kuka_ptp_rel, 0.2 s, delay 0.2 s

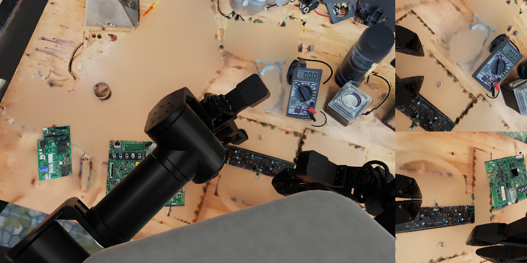R joints 18 -34 15 -111 19 25 54, 285 -166 43, 18 53 -83, 95 -32 0, 0. L joints -24 1 -47 -82 -19 62 -38, 420 -88 49, 21 -41 -89, -90 -43 -1, 33. Camera 149 16 964, 27 -1 -96, -3 -100 0

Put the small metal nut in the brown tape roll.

L: PTP_REL {A1 -4.44, A2 0.06, A3 -4.96, A4 3.21, A5 14.73, A6 -1.06, A7 10.94}
L: GRIP(27.8)
